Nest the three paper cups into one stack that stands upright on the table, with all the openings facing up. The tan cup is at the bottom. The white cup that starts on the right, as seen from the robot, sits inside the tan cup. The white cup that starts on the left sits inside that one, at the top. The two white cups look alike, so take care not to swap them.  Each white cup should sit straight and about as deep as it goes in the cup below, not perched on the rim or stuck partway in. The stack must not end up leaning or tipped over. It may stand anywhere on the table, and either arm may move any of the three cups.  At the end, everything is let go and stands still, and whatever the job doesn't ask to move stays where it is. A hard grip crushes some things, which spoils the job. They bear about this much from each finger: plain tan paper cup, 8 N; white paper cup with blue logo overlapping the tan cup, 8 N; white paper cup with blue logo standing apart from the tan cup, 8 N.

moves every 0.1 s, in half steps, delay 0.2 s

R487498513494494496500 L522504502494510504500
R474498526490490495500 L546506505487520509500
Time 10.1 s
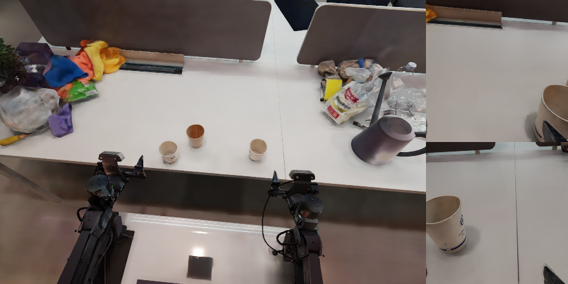C558 R570693338495529596600509502088 L430687350516524596599491486088

R459478545491484491500 L563502506485526511500
R452462557495482488500 L563492510487528513500
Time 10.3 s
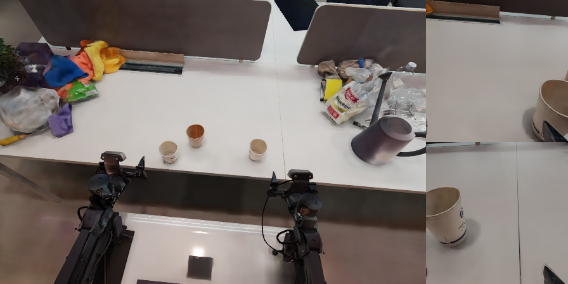C558 R568696339493535593600509505088 L434690350521530593598492480088

R465464545499486490500 L541492509493518511500
R471470540499488492500 L537492507495516508500
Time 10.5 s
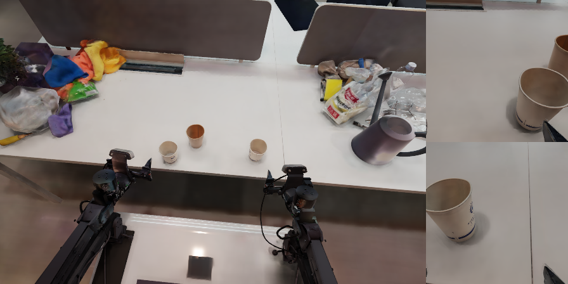C558 R563694343488541590599506511088 L440690351529536589596494472088

R471478538495488492500 L539494507494518506500
R469476538496488494500 L539494507494518506500
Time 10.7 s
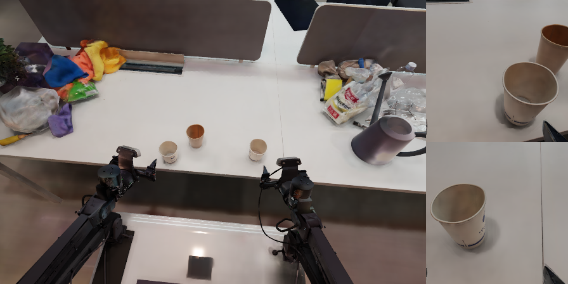C558 R560693347485545588599503515088 L444691351533541585594496466088

R474478532500490494500 L533492508496514504500
R480480525500492496500 L528490506496512504500
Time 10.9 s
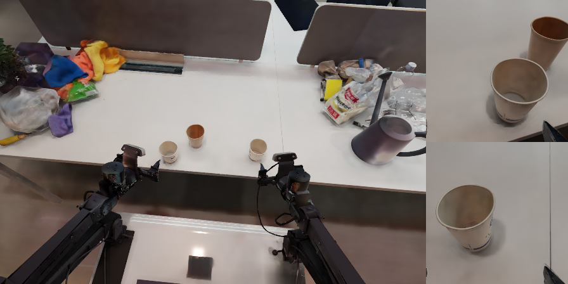C558 R558693349483548586598503518088 L446691351535544583593497462088

R483482521502494496500 L524490504498510504500
R487482517502496498500 L522492504498510502500
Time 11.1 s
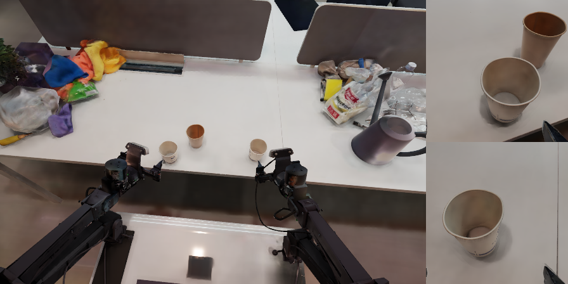C558 R556693351481549585598502521088 L449691352537547580591497459088

R489486515502496498500 L518494505498508502500
R489486517502496498500 L518492505498508502500
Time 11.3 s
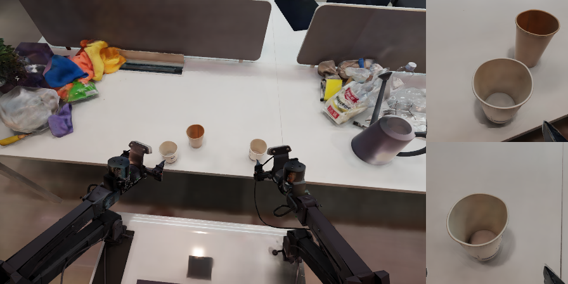C558 R555692352480550584598501522088 L451692352539549578590498456088

R487486515500496498500 L518492505500508502500
R489484515500496498500 L518494503498508502500
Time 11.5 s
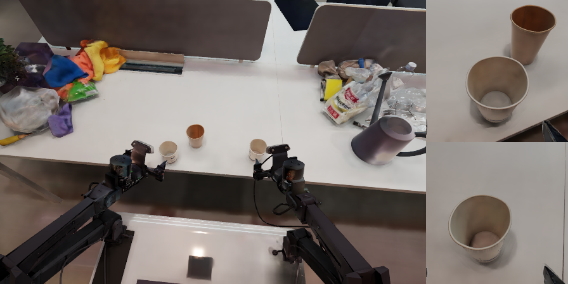C558 R554692353480552583597501523088 L452692352540551576589498454088

R493486511 L512492503500506500500
R496490506 L506490504
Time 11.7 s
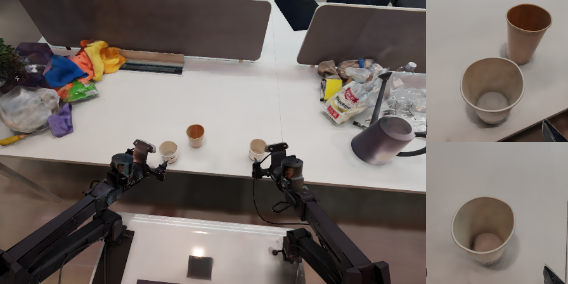C558 R553691354479552583597501524088 L453692352541552575588498453088

R496490506 L504492502
R498488506 L504492502
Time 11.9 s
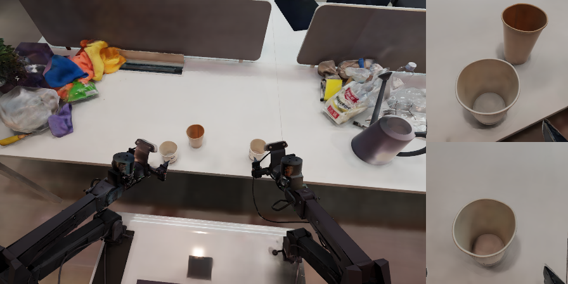C558 R553692354479553582597500524088 L454692352542552574588498452088

R498488506 L502494502
R498486506 L502494502
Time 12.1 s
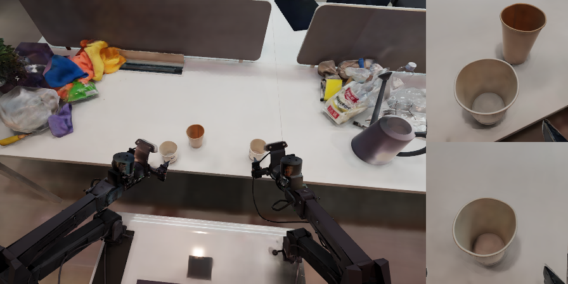C558 R553692354479553582597500524088 L454692352542552574587498452088

R498486506 L502494502
R498486506 L502492502
R498486506 L502494502
R498486506 L502494502
R498490506 L502494502
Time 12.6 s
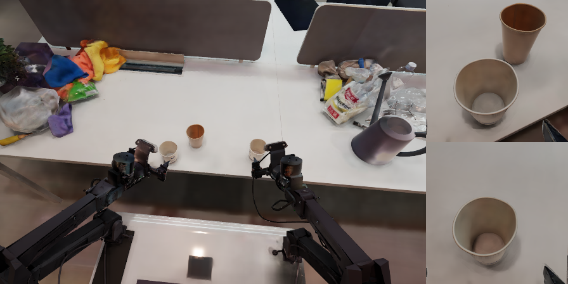C558 R553691354479553582597500524088 L454692352542552574587498452088

R498494504 L502494502
R498496502 L502494502
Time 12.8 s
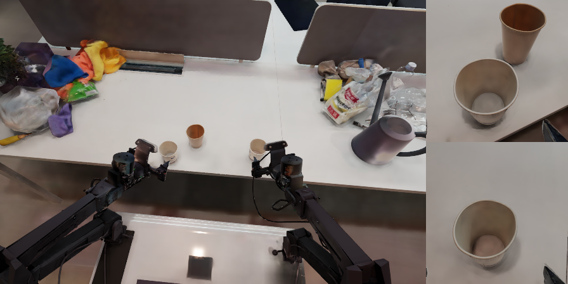C558 R553691354479552583597500525088 L454692352542552574587498452088

R498496502 L502494502
R500496502 L502494502
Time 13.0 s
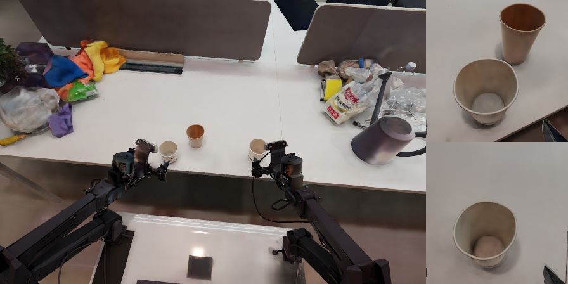C558 R553691354479552583597500525088 L454692352543552574587498451088

R500496502 L502494502
R500496502
R500496502
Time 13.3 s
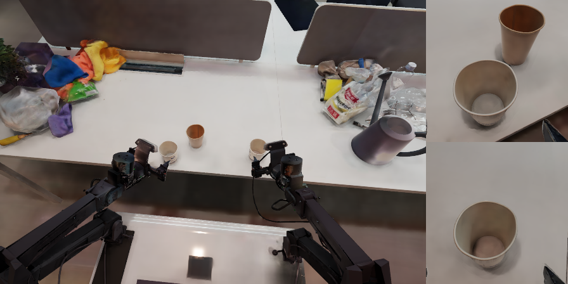C558 R553691354479552583597500525088 L455691352543551574587498451088

R500496502
R500496502
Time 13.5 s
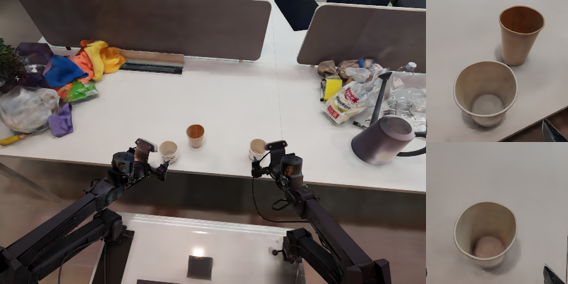C558 R553691354479552583597500525088 L455691352543551575587498451088

R500496502
R498498502
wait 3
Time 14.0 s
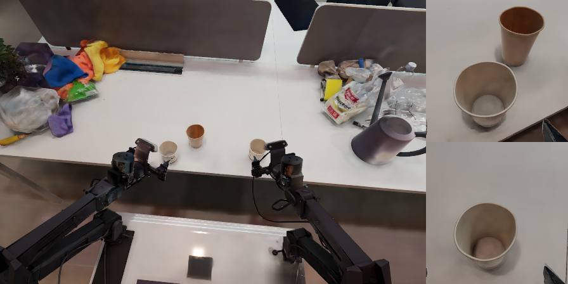C558 R553690355479551583597500525088 L455691352543551575587498451088

hold
R493514521 L507516518
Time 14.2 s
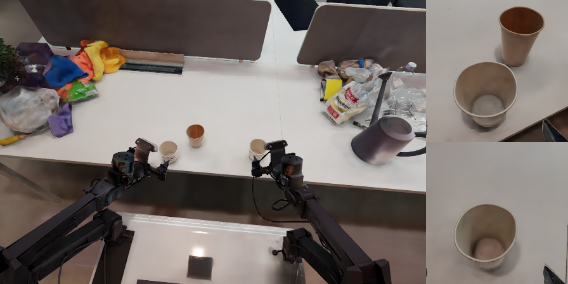C558 R553690355479552583597500525088 L455691352543551575587498451088

R487528539 L516532535
R488520531 L514524527
R490508533 L514516527
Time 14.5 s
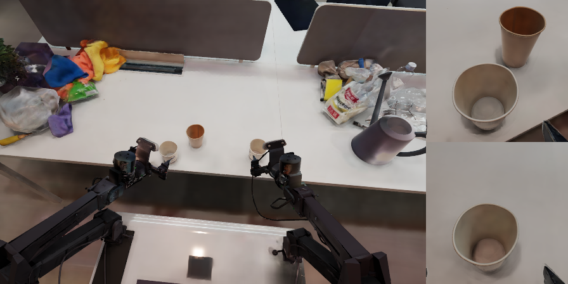C558 R552694358479553582597499525088 L456694355543552574587498451088

R491508537 L516516529
R490512535 L516518529
